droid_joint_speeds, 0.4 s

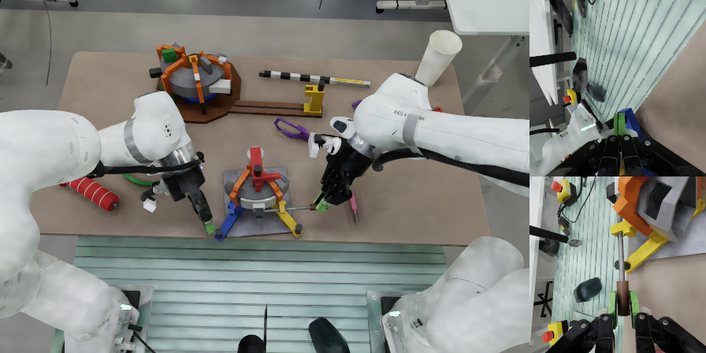R joints 55 -22 -29 -152 32 114 -76, 231 -139 108, -49 45 -75, 86 10 -50, 15. L joints -21 -9 -8 -151 -43 105 -120, 182 126 52, -65 -37 -66, 57 33 -75, 0. Camera -150 0 1036, 44 0 -90, 2 -100 1

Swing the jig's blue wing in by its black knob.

[0.00, 0.00, 0.00, 0.00, 0.00, 0.00, 0.00, 1.00, -0.03, 0.03, -0.02, 0.01, -0.05, 0.00, -0.01, 1.00]
